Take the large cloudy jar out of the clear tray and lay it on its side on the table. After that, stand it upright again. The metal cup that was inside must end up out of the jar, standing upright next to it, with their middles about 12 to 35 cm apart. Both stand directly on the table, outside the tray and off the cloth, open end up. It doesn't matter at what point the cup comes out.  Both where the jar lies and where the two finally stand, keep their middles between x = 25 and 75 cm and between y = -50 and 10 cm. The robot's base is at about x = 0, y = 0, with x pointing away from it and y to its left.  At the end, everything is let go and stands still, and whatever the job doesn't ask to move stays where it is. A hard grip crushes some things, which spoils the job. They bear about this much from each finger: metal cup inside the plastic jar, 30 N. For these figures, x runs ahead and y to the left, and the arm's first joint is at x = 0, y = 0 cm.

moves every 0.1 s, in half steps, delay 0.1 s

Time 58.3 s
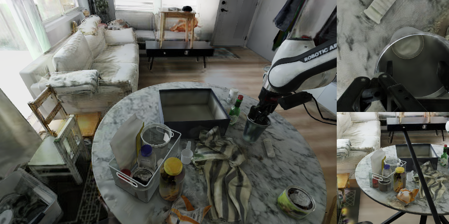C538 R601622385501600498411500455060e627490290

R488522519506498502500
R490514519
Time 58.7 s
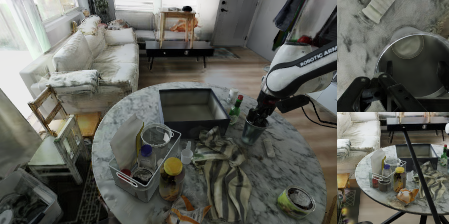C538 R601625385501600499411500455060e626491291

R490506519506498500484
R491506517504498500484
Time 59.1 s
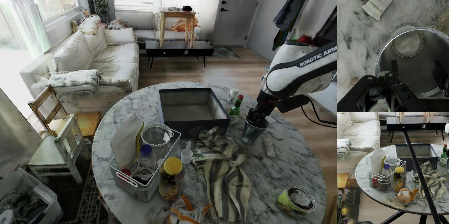C538 R601625386500600500411500455046e626492292

R493504509
R500500500
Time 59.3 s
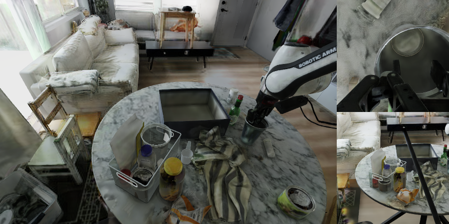C538 R600626386500600501411501454044e626492292

R500500500
hold
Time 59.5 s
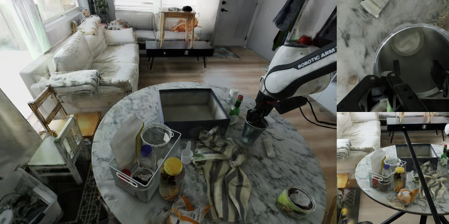C538 R600626387500600501411501454045e626492292

hold
R502478500500500500485
R502458500500500500485
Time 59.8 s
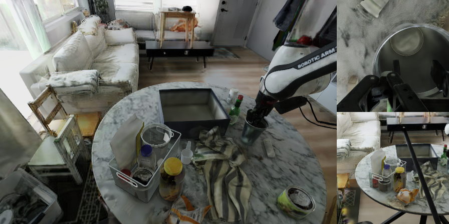C538 R600626387500600501411501454044e626492292

R502414498500500500487
R505374492
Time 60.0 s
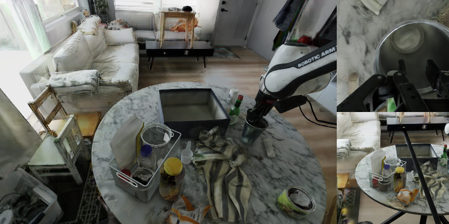C538 R599624388500600502411501454031e626492292

R474356476502504502500
R443352461508508505500
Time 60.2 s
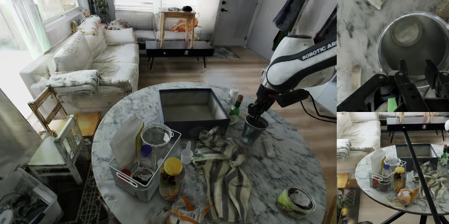C538 R599617389499600503411501454029e627490289

R397390441515514509500
R366428425519520512500
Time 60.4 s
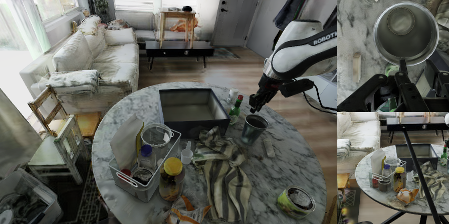C538 R594606389497600507411501454029e627487283

R351460413523522512500
R350476417525524512500
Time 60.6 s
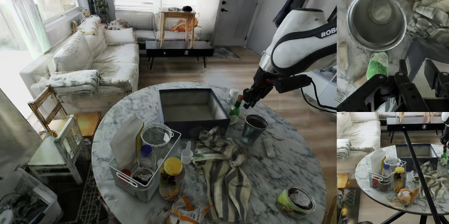C538 R582600385494599512409500458029e627485278

R358482422527524512500
R363482428527524512500
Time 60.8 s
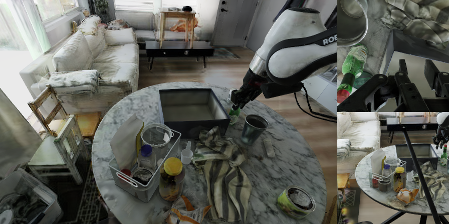C538 R568599380491598519408498462029e626484274

R365484433527522510500
R365484435525522510500
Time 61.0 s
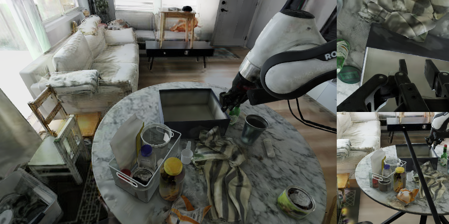C538 R555598375488596526406498466029e624483272

R361490436525520512500
R356496442523520512500
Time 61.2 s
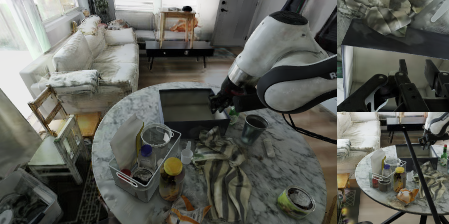C538 R544596370487594533405498470029e622483271

R352504448521520512500
R345508455521518512500
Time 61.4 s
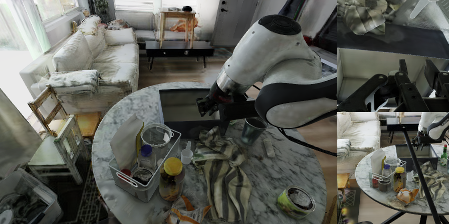C538 R533596364486591539404497473029e620484271

R352518466519518510500
R366528473517516509500
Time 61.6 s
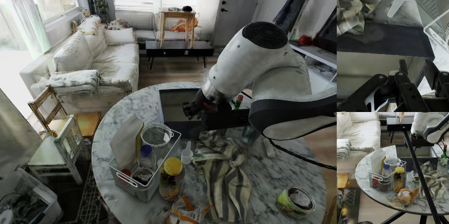C538 R521596359484588544403494475029e616485272

R410540491512514505500
R449546506508512501500
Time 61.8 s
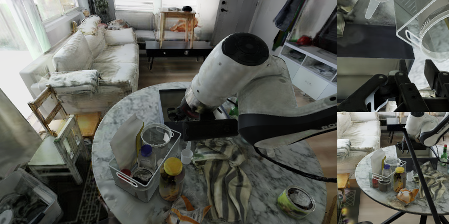C538 R510598355482587547403492477029e611488274

R482534519506510499500
R498516524506510499500
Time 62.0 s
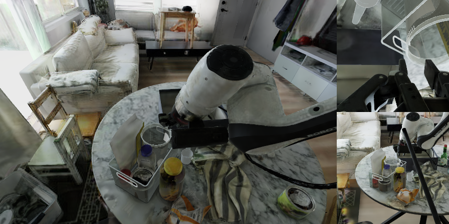C538 R506602354482586547403492478029e607490277

R504502520506508499500
R505494514506506499500
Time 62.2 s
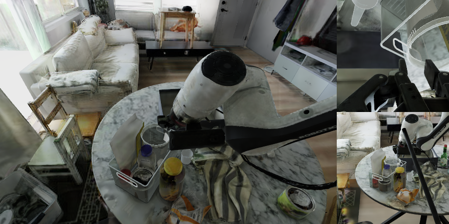C538 R505604355483586548403492479029e606491278

R505492508506506499500
R505492508506506499500
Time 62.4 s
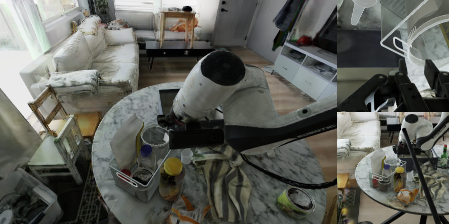C538 R505604356483586548402492480029e606491278

R505494506504504498500
R504496504
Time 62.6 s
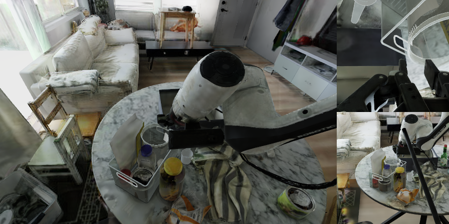C538 R505604356483585549402492481029e606491278

R504498502
hold
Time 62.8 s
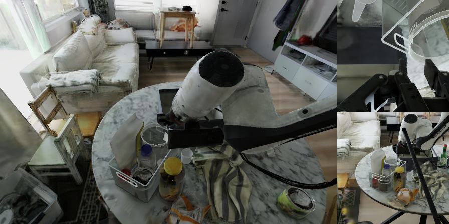C538 R506604357484585550402492481029e606491278

hold
hold
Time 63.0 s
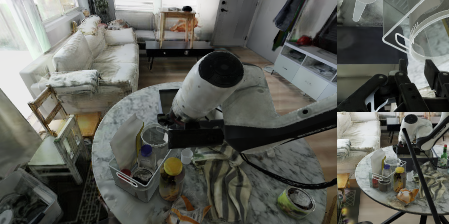C538 R506604357484585550402493481029e606491278

hold
R498518506
R493536515
R488558519
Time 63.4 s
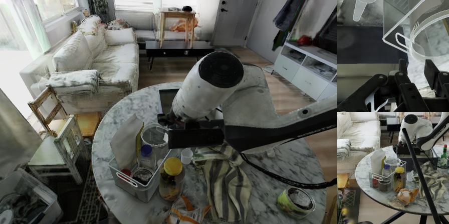C538 R506604357484585551402493481029e605491278

R482576521
R481576516
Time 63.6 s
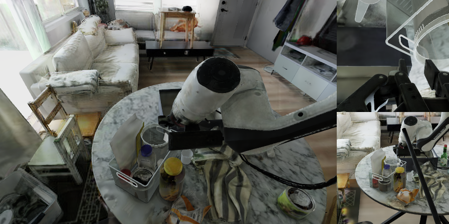C538 R507607359486585551402494482029e604493279

R479572510
R479548506
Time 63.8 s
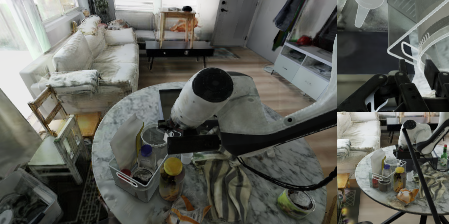C538 R507613360487585551402495482029e602495281

R480528502
R482510501500498506471
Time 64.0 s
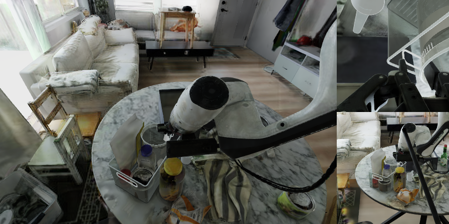C538 R506617360487585551402495483029e600497283

R484504501500498506471
R486504499498498506473
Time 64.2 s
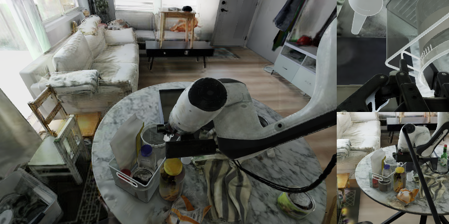C538 R506617360487585551402495483022e599497283

R488506499498498504483
R492506499498498504493
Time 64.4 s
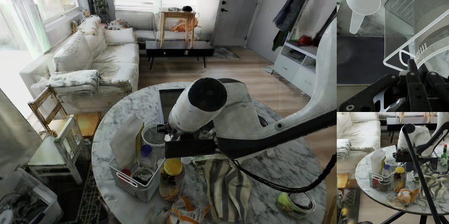C538 R505617360486585551402494482006e599497283

R494506500498498502495
R496506500498498502495
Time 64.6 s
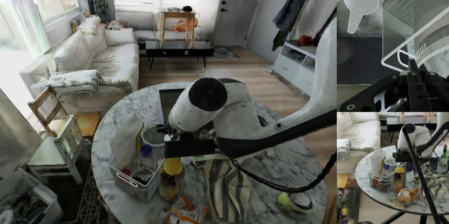C538 R504617360485585551402494482005e599498283

R498506500498500500495
R500506498
